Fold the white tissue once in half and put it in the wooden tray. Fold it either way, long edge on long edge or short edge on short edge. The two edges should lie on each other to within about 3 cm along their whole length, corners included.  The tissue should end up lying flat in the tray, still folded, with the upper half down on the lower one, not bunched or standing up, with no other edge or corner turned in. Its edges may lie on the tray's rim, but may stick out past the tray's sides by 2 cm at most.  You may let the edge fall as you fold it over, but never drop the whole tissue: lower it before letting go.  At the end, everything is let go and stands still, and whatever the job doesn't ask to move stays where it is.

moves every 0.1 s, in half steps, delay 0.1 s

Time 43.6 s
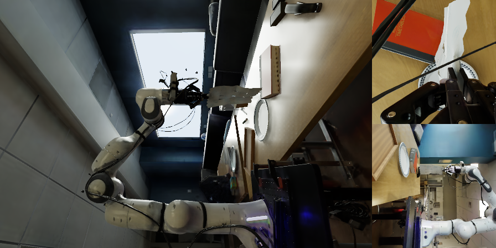C498 R750518232502600500459501591009e703408334

R537494572500478503492
R538494573498476504492
R539494575498474504492
R547494578498472504492
R537496566498478504492
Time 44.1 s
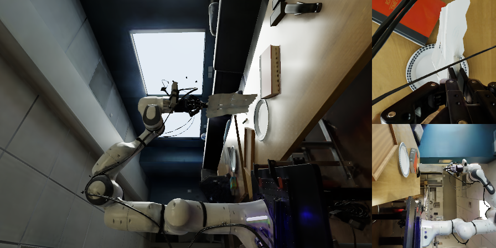C498 R762518243502600501445500583009e703407338

R538496568498476504492
R540498569498474504492
R546498574498472504492
R534498563497478503492
R537498563497476503492
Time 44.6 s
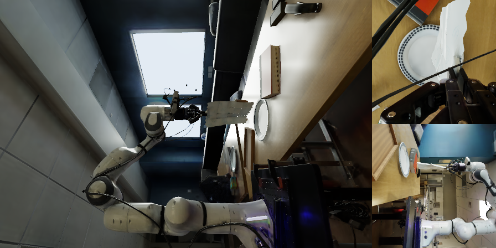C498 R774518254501600501432500573009e704406341

R538498565497474503492
R546498571497472503492
R537498560497478503492
R539498562497478503492
R541500562497476503492
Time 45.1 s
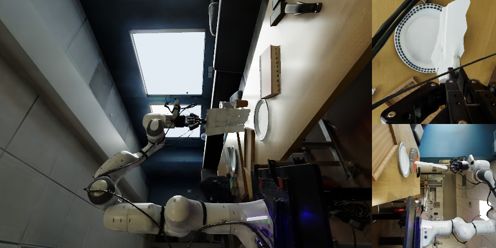C498 R785517265501600501421500561009e705406343

R548500567497472503492
R538500555497478503492
R540500555497478503492
R546502555497478503492
R554502559497474503492
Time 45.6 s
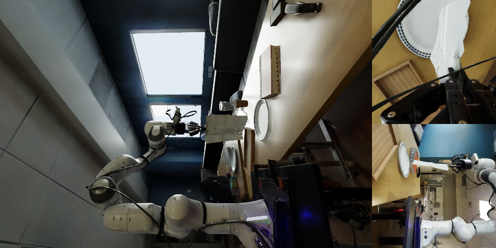C498 R794517275501600501413500550009e707406344

R547502547497480503492
R552504547498480504492
R555504547498478504492
R563506554498476504492
R551506543498480504492
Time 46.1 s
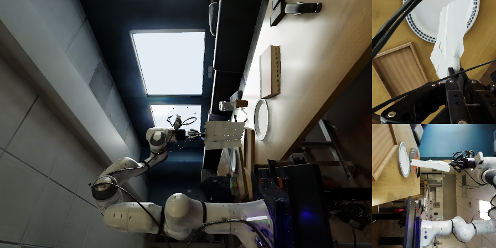C498 R805517287502600501407501536009e710407345

R552506544498480504492
R555506545498480504492
R563506551498480504492
R551506543497484505492
R552508544497484505492
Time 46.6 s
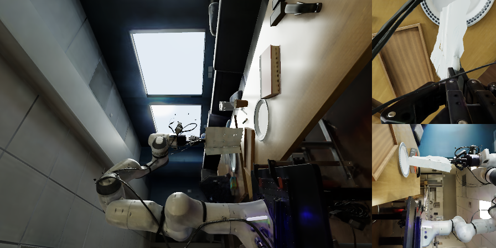C498 R817518297503600501403502523009e715408344

R555510547497484505492
R562512552497482505492
R551510543497486505492
R554514543497486505492
R553516542498488507492
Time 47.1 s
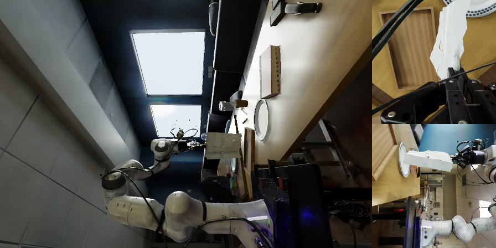C498 R828519307503600501401503512009e721410343

R554518543498488507492
R547518538497490508492
R539516532497494508492
R531514526495498507492
R523512520495502507492
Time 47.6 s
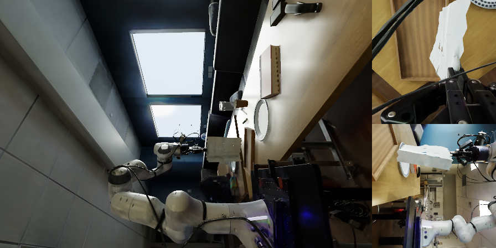C498 R838522316503600502400503503009e728414342

R517510517495504507492
R512508514495504507492
R511508512495504507492
R509508511495504507492
R508508512495504507492
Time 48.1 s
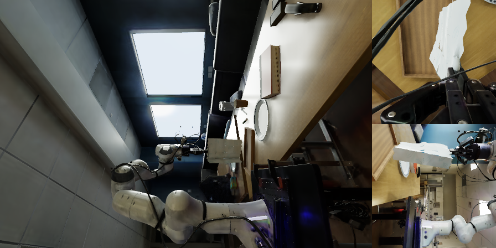C498 R842524319503600503400503501009e731415342

R508506512494504508492
R504504507494506508492
R498504504494506508492
R496502501495506507492
R492502499495506507492
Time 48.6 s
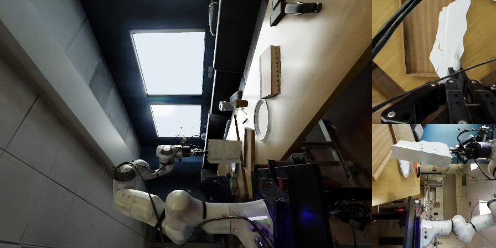C498 R845525321503600502400503501009e733416341

R492500499495506507492
R492500499495506507492
R492500499495506507492
R492502499495506507492
R492502499495506507492
R493502501495504507492
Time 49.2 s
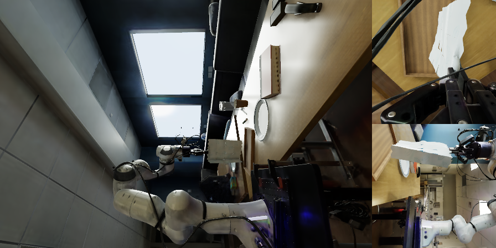C498 R845525320503600502400503502009e733416341

R494502500497504505492
R494500500497504505492
R494500500497504505492
R494500500497504505492
R494502500497504505492
R494502500497504505492
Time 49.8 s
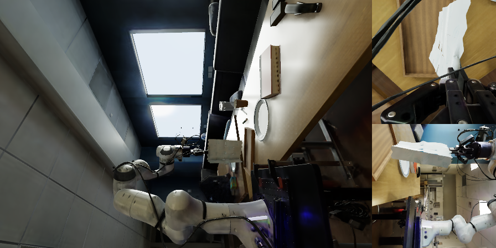C498 R844525320502600502400502502009e733417341

R494502500495502504492
R494502500495502504492
R494502500495502504492
R493528495495502504492
R492554491495502504492
R495578488
R498596486
R514596485
R529592488
